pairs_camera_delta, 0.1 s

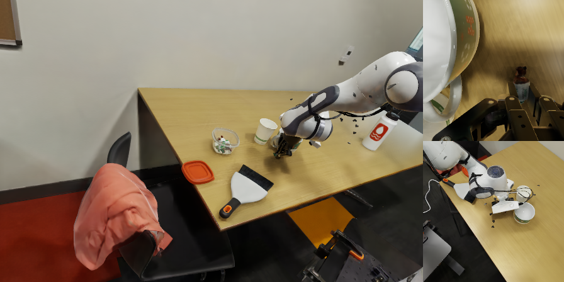R 307 64 1200, -28 65 70, -3 73 -69, 18. Camera 666, 28 -78 -56

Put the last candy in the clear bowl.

position x=+2 y=-6 z=-5 rotation rx=+0.0 ry=-0.1 rz=+0.0 grip=-18
